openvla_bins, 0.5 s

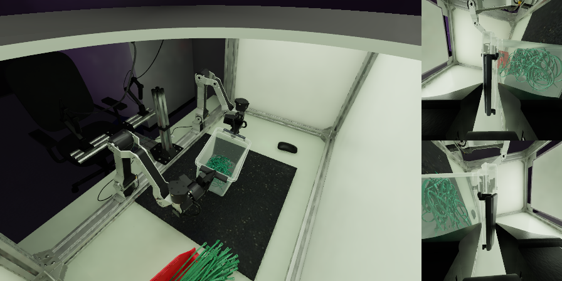R 10 135 809, 65 -49 59, 17 -66 -73, 26. L 115 -28 999, -26 63 -73, -20 71 68, 29. Camera 820, 0 -76 -64

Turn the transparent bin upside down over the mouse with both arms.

128 122 124 174 93 172 0 128 123 124 146 83 180 0
